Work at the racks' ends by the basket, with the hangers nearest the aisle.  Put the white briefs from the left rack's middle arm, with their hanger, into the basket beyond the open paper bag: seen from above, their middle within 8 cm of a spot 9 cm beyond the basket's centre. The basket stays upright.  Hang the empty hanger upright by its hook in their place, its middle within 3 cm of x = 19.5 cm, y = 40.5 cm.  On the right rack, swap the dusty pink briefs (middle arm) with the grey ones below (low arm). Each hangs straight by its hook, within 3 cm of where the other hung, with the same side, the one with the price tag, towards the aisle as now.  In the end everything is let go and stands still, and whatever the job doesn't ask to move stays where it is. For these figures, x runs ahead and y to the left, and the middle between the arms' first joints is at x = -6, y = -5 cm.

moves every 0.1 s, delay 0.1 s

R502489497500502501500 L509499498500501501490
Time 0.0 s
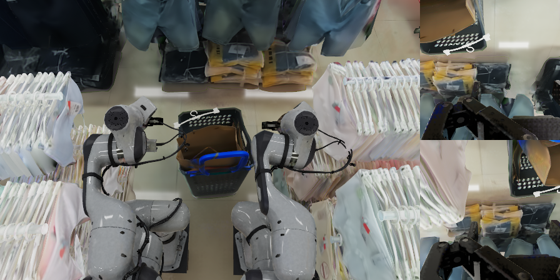C561 R566751405500587549400498502088e544708255 L437749408501586550400502500088e444710256

R504479494499504501500 L518498497500502503490
R506468490498505501500 L530498494500503504488
R505467489498506501500 L534498493500503505500
R504474492499505501500 L529498494500503504500
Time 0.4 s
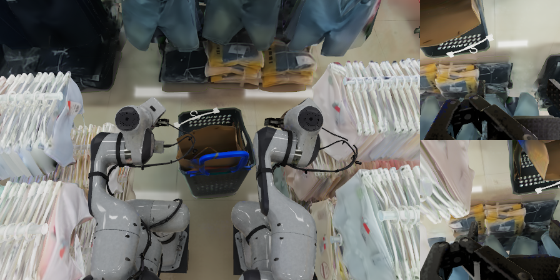C561 R568741402502588548401497510088e543708255 L447748406499586550400496505074e443711255

R504478492499504502500 L529498495500503504500
R504478492499504502500 L532499495499504504500
R505474491499504501500 L538499494499504505500
R503483495 L524499496500502503500
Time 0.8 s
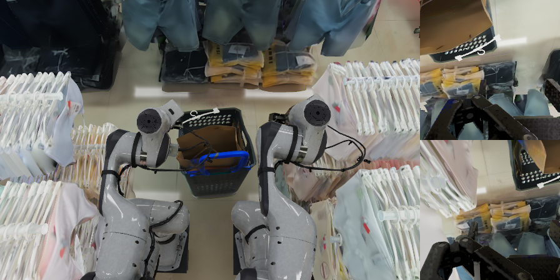C561 R570731398503588547401495516088e541708255 L460747404496586550401489510074e442712254

R504485496499503501500 L522501497500502503500
R505482495499504502500 L528502497500504504500
R506474492499504502500 L539502495500504505500
R503483494 L525501498500502503500
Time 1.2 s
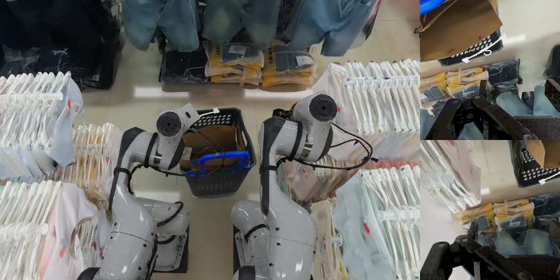C561 R572725397504588547402493520088e540707256 L470748403494586551402484514074e441711255

R504486496499503501500 L524502498499503502500
R505483495499504501500 L529503498499505503500
R507475492498504501500 L539503497500506504500
R505483494498503501500 L525502499500503503500
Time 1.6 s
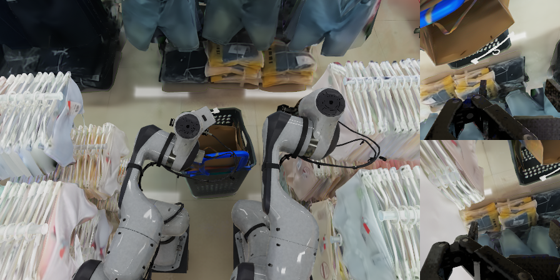C561 R574716394504589545404492525088e539705258 L483749401492586551405479521074e441708258

R506486497499503501500 L524503499500503502500
R507484496499504501500 L530504499499505503500
R509477493499504501500 L539506498499506503500
R506484495498503501500 L525504500500503502500
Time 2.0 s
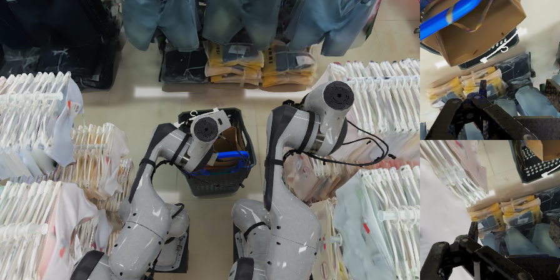C561 R576709392505590544405491530088e538703261 L495751401492586551407475528074e441704262

R507486497499503501500 L524503500500504502500
R508485497499504501500 L530505499500506502500
R510478494499504500500 L539507500499508502500
R506485495498503500500 L525505502499505502500
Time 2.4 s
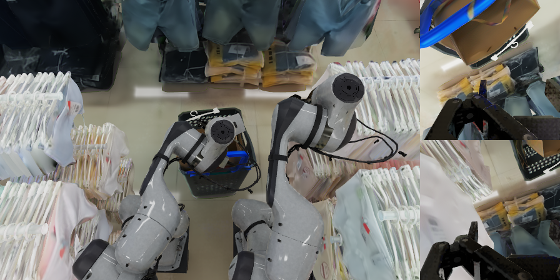C561 R579702390506590543407490535088e538700263 L507753400494585552411472536074e443699267

R507487497499503501500 L523504501499505502500
R508485497499504501500 L529505500499506502500
R511480495499504501500 L538508500499508502500
R506486496498503500500 L526505502499505501500
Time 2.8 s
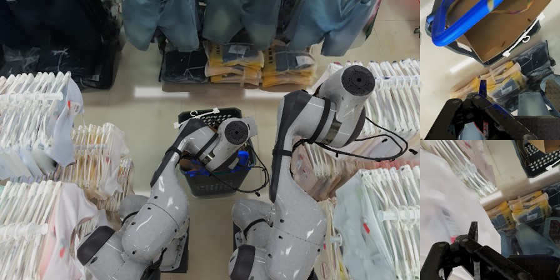C561 R582696389507591541409489540088e538698267 L519755400496586551415470544074e446694273

R506488497499503500500 L524503502499505501500
R507486497499504500500 L529504501499507501500
R509481495499505500500 L539507501498509501500
R507487497498504500500 L525505503499506500500
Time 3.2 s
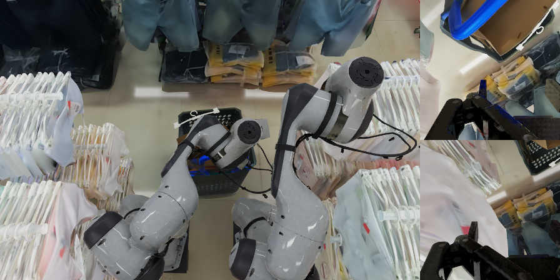C561 R585691387509591540411489545088e538696270 L531757400500587549421470553074e449690280

R506489498499504500500 L523502502499506500500
R506488497499505500500 L529503501499508501500
R507484496499505499500 L539505501497510501500
R505489497499503499500 L526503503498507500500
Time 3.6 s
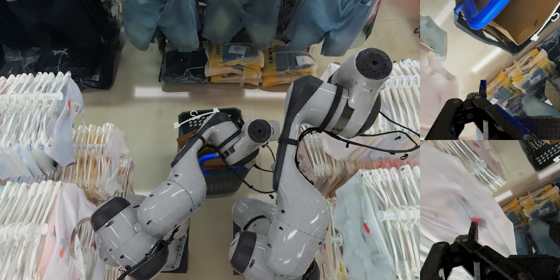C561 R588686386511592538414490551088e538693273 L543759401505588547428470562074e452686288

R505491498499504499500 L524500503498507500500
R506490497499505499500 L529500499498510500500
R506486497499506499500 L539502500496512499500
R504491498499504499500 L525502503497507499500
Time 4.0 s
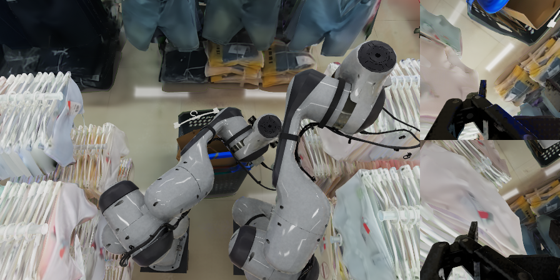C561 R590681385515592537418491556088e538692276 L555759401511590543437473573074e455683297

R504493498499504499500 L524499500498508499500
R506491497499505498500 L530497497498511499500
R506489497499506498500 L535499497496512498500
R506490498499507498500 L534500499495513497500
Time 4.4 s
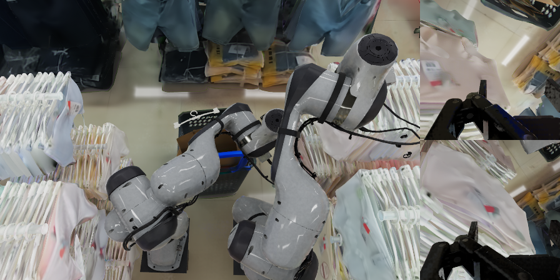C561 R592679385518592535421492561088e537691278 L565758400517590539445476580074e458682305

R507492498499507498500 L535496496496515496500
R506494498499505498500 L526496495497512497500
R506494497499505498500 L525495496497512497500
R508494497500507497500 L528493493496515495500
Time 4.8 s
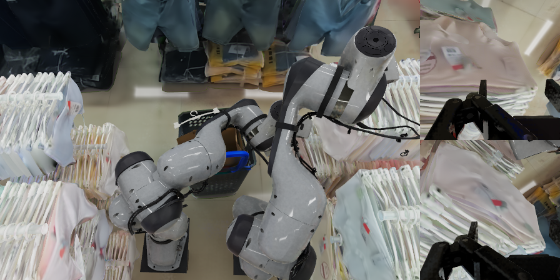C561 R595676384524592532427495568088e536689281 L578757399528591530463482591074e461681315

R505495497500505498500 L523494493497511496500
R504497498499504498500 L516496496497510496500
R504498498499505498500 L517494494498511496500
R504497498499505498500 L520493492497511495500
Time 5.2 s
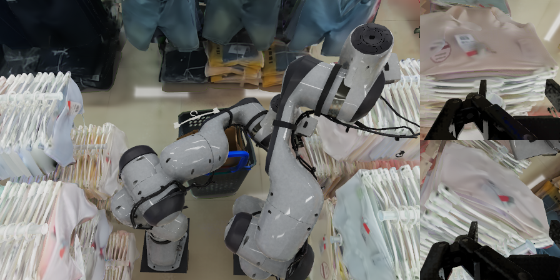C561 R597674383529591530433498574088e535689282 L587754396539590520478488597074e462681319

R502498499 L511497497499506498500
R503498498500502499500 L509497497499505498500
R502499499500502499500 L509496496499505498500
R502499499500503499500 L510496496498506497500
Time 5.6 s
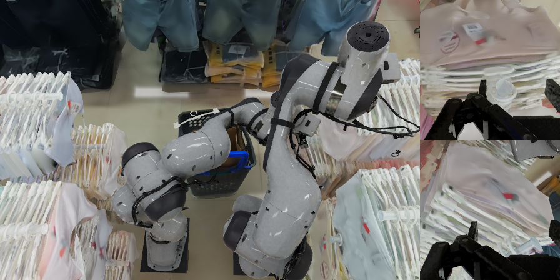C561 R598674382531591528435499576088e534689283 L591752394543589515486490599074e463681321

L507498497499505498500
R502500499500502499500 L506498497499504498500
R501500499 L507497496499504498500
R501499499500502498500 L508497497499504498500
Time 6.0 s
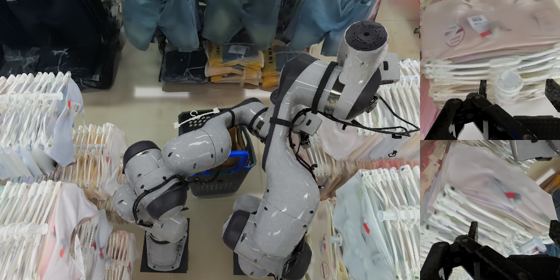C561 R598674382532591527437499578088e533689283 L594751393547588511492491599074e464681322

R501499499 L506498499499503498500
L503499499
hold
hold
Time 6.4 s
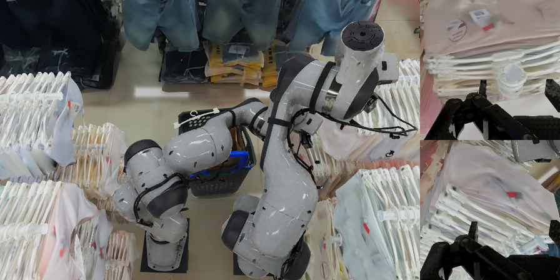C561 R598674382534590527438500579088e533689283 L595751393548587510495492600074e464681323

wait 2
L502503500
L503506500
L505507501
L505507501
L504506501
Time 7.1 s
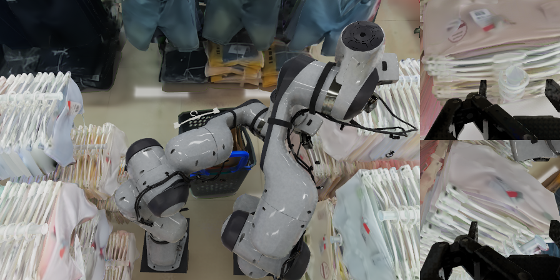C561 R598674381534590527438500579088e533689283 L597753393548587509495492600074e465682324

L504506500
L504506501
L505506501500500500492
L505506501500500500492
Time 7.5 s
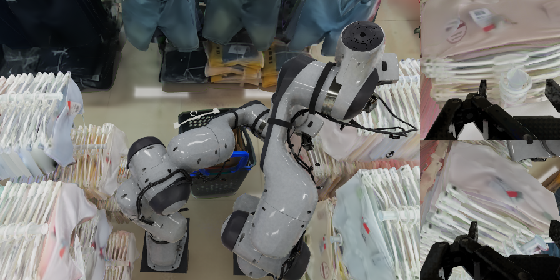C561 R598674381534590527438500579088e533689283 L598756393548587509495492600073e466682326

L505506501500500501493
L505506500
L505506501
L505506501
